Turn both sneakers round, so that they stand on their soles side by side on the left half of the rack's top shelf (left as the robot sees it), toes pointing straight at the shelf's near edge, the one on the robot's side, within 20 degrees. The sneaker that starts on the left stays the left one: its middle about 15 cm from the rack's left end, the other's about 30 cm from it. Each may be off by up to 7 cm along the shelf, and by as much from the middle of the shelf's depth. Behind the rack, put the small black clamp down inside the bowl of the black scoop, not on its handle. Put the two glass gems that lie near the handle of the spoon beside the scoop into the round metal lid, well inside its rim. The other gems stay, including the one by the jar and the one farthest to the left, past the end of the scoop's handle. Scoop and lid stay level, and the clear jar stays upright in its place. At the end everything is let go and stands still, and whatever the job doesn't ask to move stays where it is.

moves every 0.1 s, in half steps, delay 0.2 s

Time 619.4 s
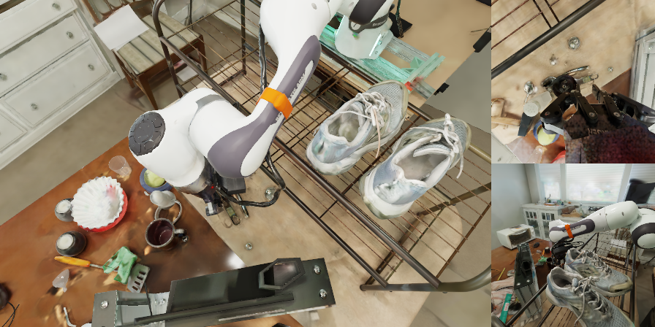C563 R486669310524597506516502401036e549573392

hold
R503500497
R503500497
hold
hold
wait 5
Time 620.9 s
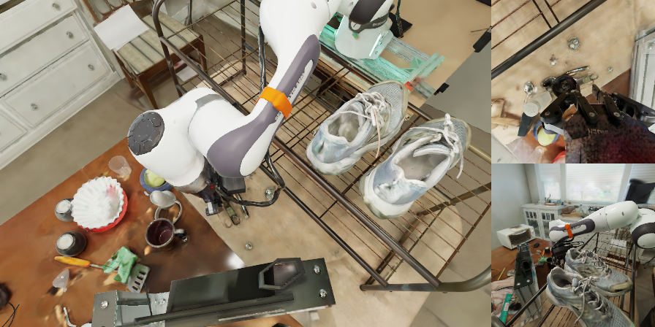C563 R487669310524597506516502401036e549573392

done
